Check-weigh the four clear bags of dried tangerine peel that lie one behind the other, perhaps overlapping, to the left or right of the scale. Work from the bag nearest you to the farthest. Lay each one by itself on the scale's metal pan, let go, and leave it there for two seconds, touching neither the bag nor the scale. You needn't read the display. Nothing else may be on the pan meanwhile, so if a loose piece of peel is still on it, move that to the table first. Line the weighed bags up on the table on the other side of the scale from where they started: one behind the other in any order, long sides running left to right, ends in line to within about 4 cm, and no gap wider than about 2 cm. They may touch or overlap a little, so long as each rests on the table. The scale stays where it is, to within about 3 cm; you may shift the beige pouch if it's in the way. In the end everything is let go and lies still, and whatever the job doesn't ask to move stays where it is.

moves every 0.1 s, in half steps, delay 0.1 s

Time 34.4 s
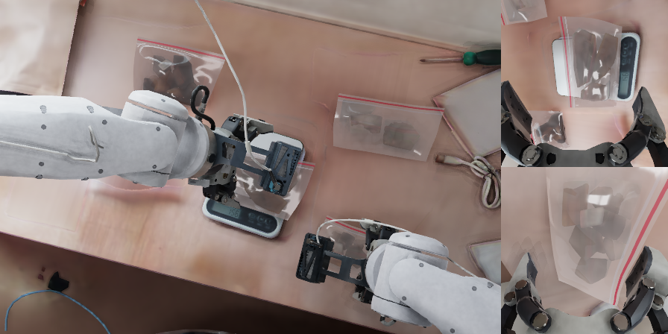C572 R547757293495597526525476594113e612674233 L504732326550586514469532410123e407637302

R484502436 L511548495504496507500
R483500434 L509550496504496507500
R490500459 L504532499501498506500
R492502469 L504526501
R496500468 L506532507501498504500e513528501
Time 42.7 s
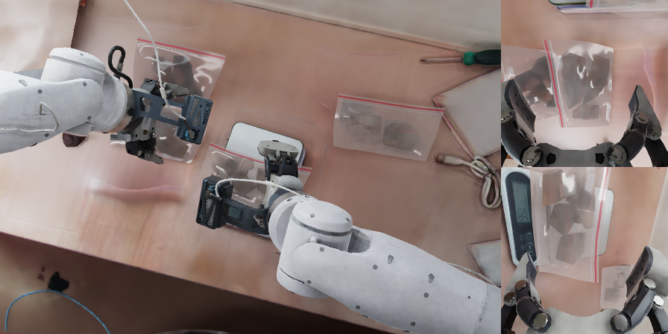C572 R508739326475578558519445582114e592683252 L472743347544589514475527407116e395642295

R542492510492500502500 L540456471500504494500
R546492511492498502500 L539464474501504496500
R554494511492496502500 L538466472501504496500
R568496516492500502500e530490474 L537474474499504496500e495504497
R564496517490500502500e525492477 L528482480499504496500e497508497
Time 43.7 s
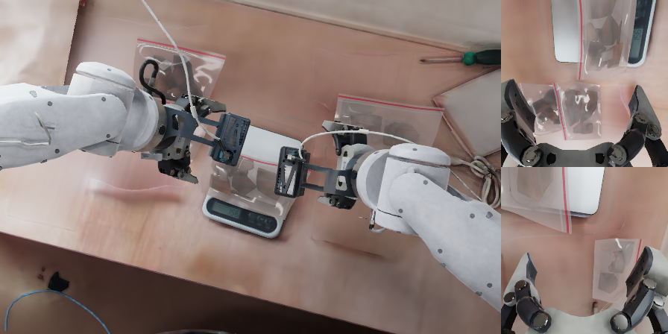C572 R532739333468585542516461591114e602676247 L487732335550586512472529409116e394641295

R543496547490498502500 L527498477501502496500
R544494551491498504500 L529498476501504496500
R544494551493498504500 L527500477
R540478543492500502500 L531480476499504496500
R535460539492500502500 L534462471499504494500
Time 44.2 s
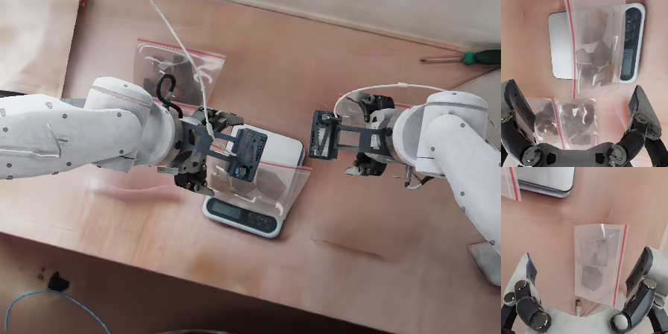C572 R543738344464588532514471595114e599671253 L495731329553584510470530409116e396641296

R531448540494498501500 L537452474501504496500
R531450540497500503500e489448532 L537452474501504496500
R519468526e497460519 L523470484e500502500
R515490511 L509488496e498506499
hold
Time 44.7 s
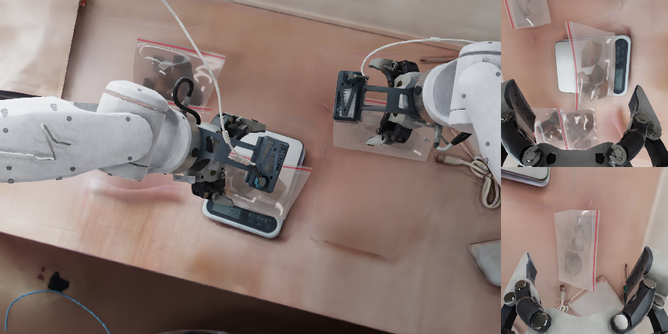C572 R549730351463588530514474595114e597665258 L501723324556582509469531410116e397640296

hold
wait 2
R512518499496500491500
R525538500493504481500
R532552502492506475500
R532556502492506475500e473490523
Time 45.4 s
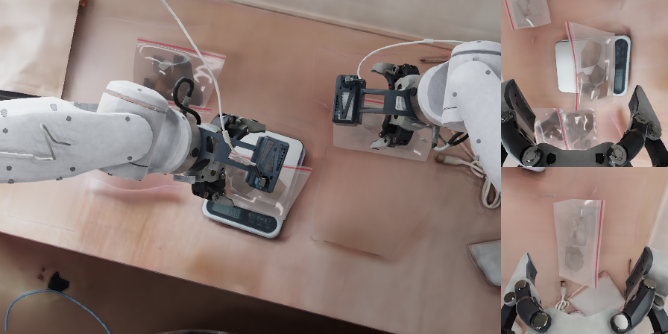C572 R553736351473593527513476596114e594665261 L501723324556582509469531410116e396641296

R532560502492506475500e469490524
R538558503493504473500
R529558501495504481500
R517560496495504489500
R509558494497502495500
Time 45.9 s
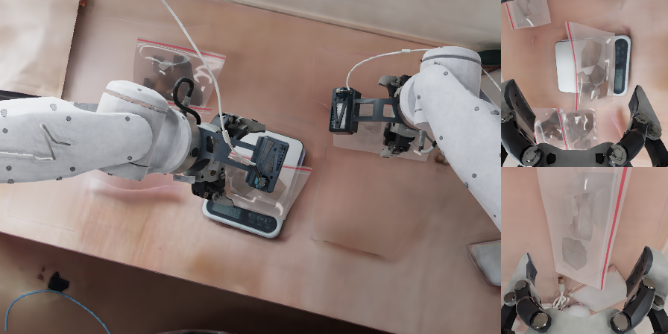C572 R560751352491597522513479597114e587665265 L501723324556582509469531410116e396641296

R502554493
R497532474500504498500e513500493
R494512454500508498500e538490480
R494500444500510498500
R489498441500512500500
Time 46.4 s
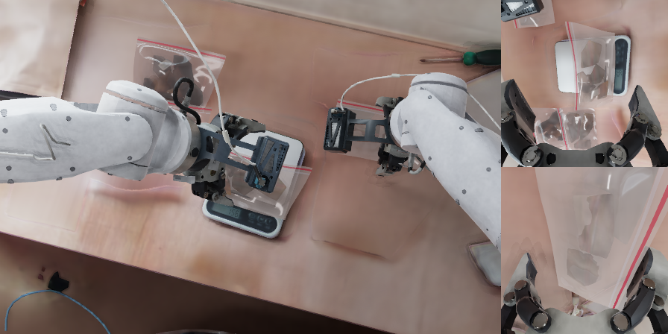C572 R559757344494597522519479596114e590667262 L501723324556582509469531410116e396641296

R482500438499510502500
R480500439499508502500
R483500440
R480500439
R482500438
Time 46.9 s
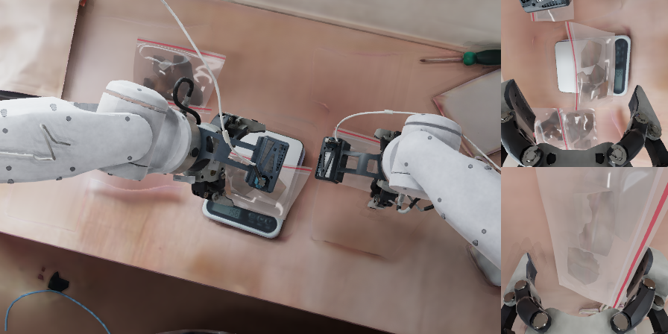C572 R555757330495597523525479595114e599668255 L501723324556582509469531410116e396641296

R484502436
R484502436
R484502436e522516465
R484500438e522518464
R482500438
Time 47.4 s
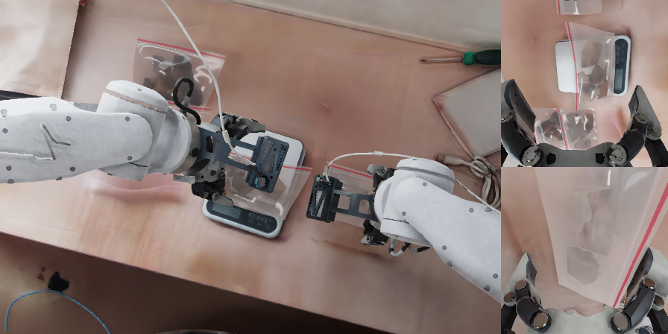C572 R552757314495597522525480595114e605669247 L501723324556582509469531410116e396641296

R481500441
R482500438
R484502436
R486502437
R486500437
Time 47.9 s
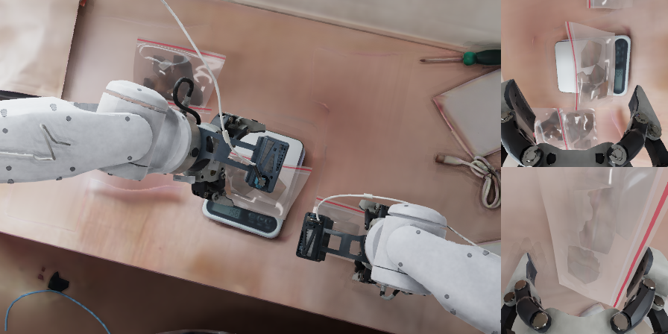C572 R548757300495597523525479595114e610670240 L501723324556582509469531410116e397641296

R484500436
R484502436 L501520498509496502500
R484502436 L503538497517490504500
R486500436 L506554484520490505500
R484500436e507514471 L508558483522492505500
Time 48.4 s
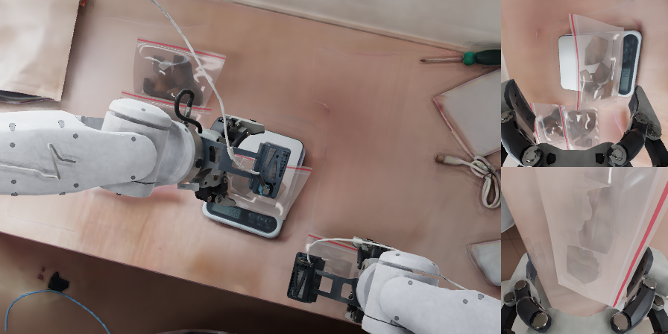C572 R544757285495597523525479595114e612672235 L501729326553582523474541412116e398644297

R487502448e504512476 L508560483522492505500
R488500460 L509560485522490507500
R495500472 L510552489514494505500
R495500474 L509546496507498502500
R498500484 L501526506e508524498
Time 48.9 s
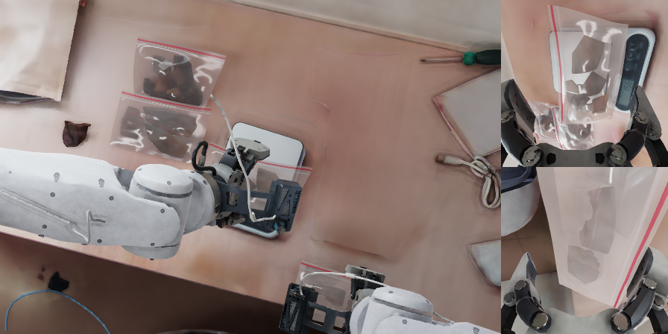C572 R541757276495597523525479595114e614673230 L503741325548578539479554419116e404652299

R500500498513496503500 L500518502e503518497
R501500510527494508500 L504514507
R500502500527494510500 L505516511
R500502502527494508500 L504516509
R501504496514496505500 L503510505
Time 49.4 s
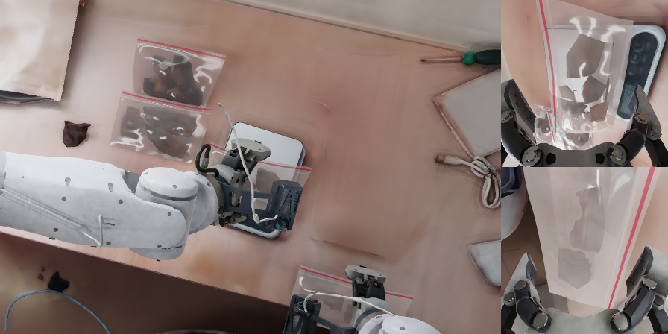C572 R541756279488589543521460589114e616672223 L504746327548578540479554419116e406656299

R501504496512498505500 L503510503
R500498506520496507500 L503512505
R502502500518496506500 L503512505
R502504500517496504500 L503512505
R501502504520496505500 L503512505
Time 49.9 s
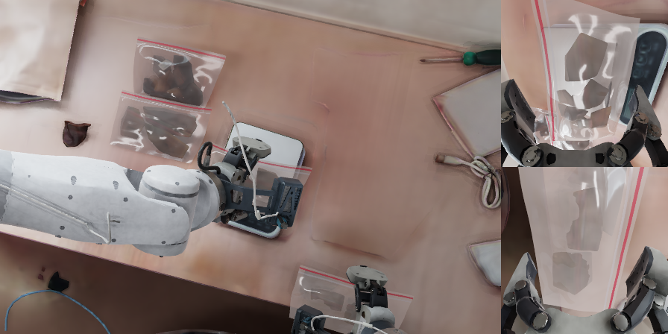C572 R540756281481580556520447582114e618672217 L504748328548578540479554419116e407657299

R504504501516496506500 L501512506
R505506497507498502500 L503508503
R505504497
hold
hold
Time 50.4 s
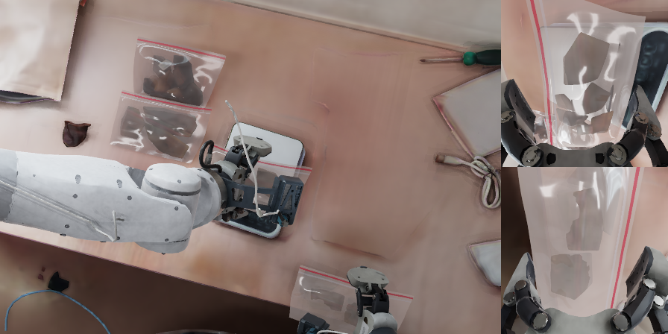C572 R541756281478576562520442579114e618671214 L505750329548578540479554419116e408658299

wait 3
R502500500500502500460 L500500500500500500460
R500500500500502500460 L500500500500500500460
R498500499500500500460 L500500500500500500460
R498500500500500500460 L500500498500500500460
R498500500500500500460 L500500500500500500460
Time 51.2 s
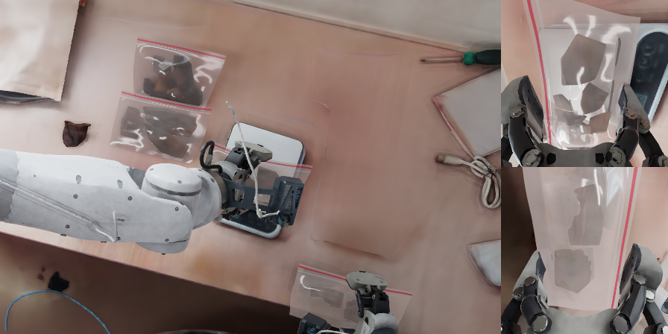C572 R541757281479576562520441578094e618671214 L505750329548578540478555419093e408657299

R498500500500500500460 L500500500500500500460
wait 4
R497476505 L500474500
R494450508 L500450500
R478436535 L489438507
R464440553500500500490 L475440508498500499490
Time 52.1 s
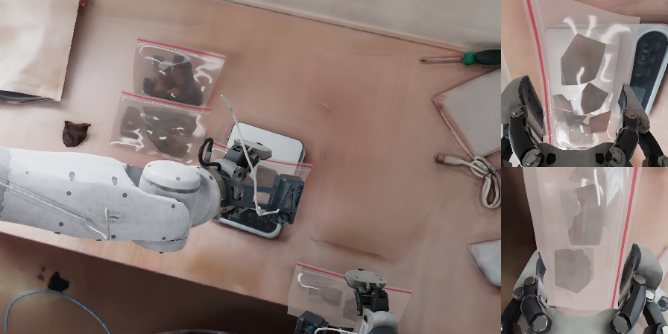C572 R539750282480577561521443579094e618671217 L504743328548579539478554419093e405654298

R458450560 L457466511496498501490
R462460555 L450486513496498501490
R468476552 L442500509
R466482554500498502490 L441500511494500501490
R464488555 L441500511494500501490
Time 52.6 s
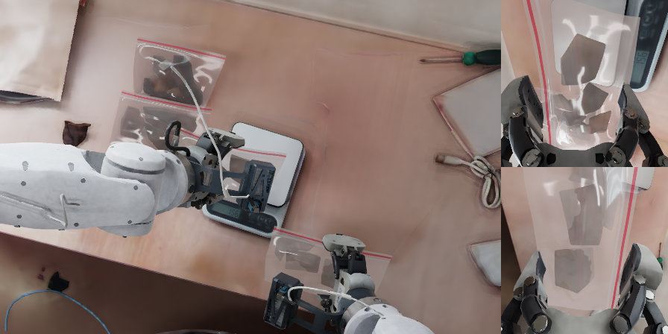C572 R529742295478577559520444580094e613674229 L491739330547581535477550416093e395648294

R467492556e468524545 L439498513496498501490e457494470
R466496554e466526544 L439502511494498501490e459496467
R466500552498502500490 L442502509494498501490
R464500553 L441500513494498501490
R464496555 L439500513
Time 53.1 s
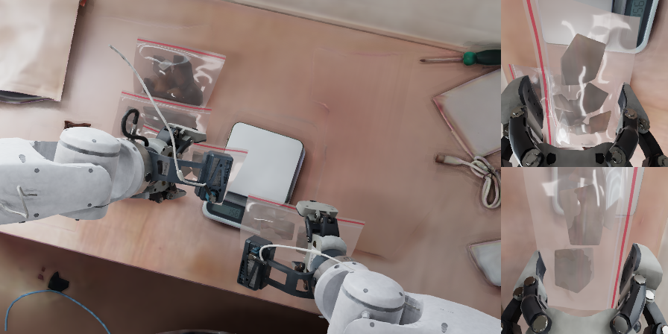C572 R520742307478578559521445581094e605678241 L476740332546584531477544413092e385646287

R466498554 L438500516496498501490
R466498554500500500490 L437502514494498501490
R468498552 L440506515495498503490
R466498554 L441512513495498503490
R466500552500500500490 L461526510
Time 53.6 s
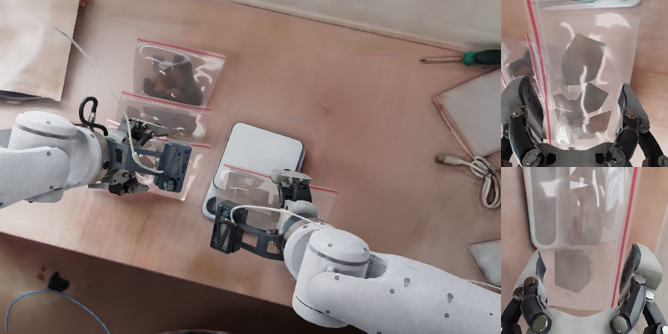C572 R510742320478578559520445581094e596680251 L461742334545586526477539411092e380643282

R469500549 L477534508
R482498534e472512513 L490528501
R489502523e481512507 L494520501
R488510519498500500490 L499520502
R490514517 L500522500
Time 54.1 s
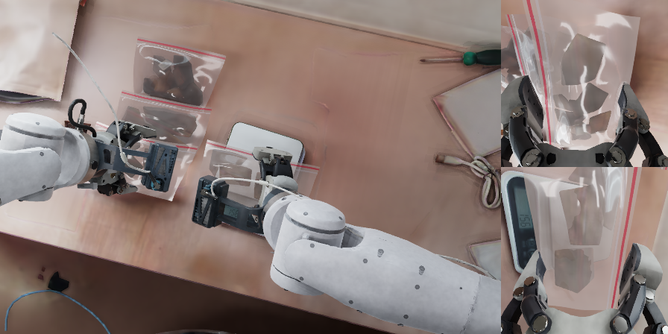C572 R505743328477578558520446581093e589682255 L458748335544586527477539411092e380645282

R493514514 L500522500
R496516509 L499520502
R497518505 L498516500
R499516502 L498514500
R500514502 L500512500
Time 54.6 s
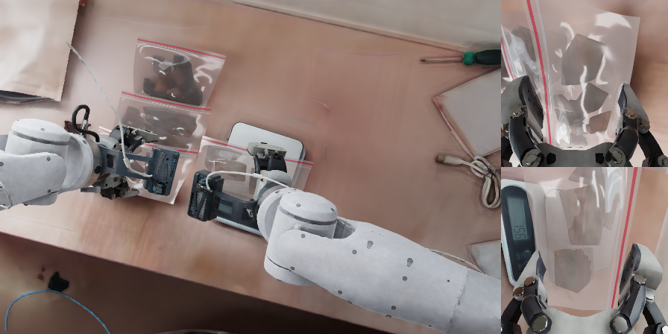C572 R503746330477578558520446582093e586683257 L458752335544586526477539411092e382647283

R500514502 L500514502e501514498
R500516502 L500514502e501514498
R500510500 L500506502
R502504500
hold
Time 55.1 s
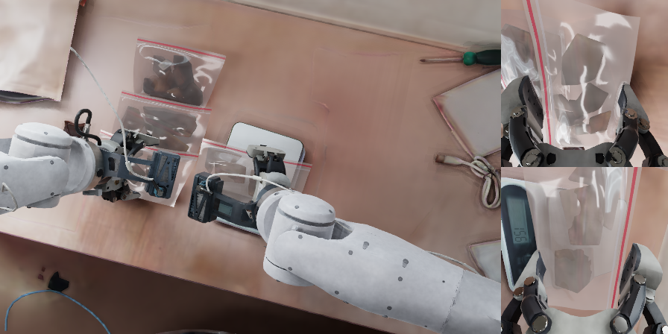C572 R503749330477578558520446582093e586684256 L458755335544586526477539411092e382649283

hold
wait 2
R500496498500500500534 L500496500500500500526
R499492496500500500534 L497490497500500500526
R499480488500500500528 L501466487500502500522
R500468484500502500510 L505446480500502500506
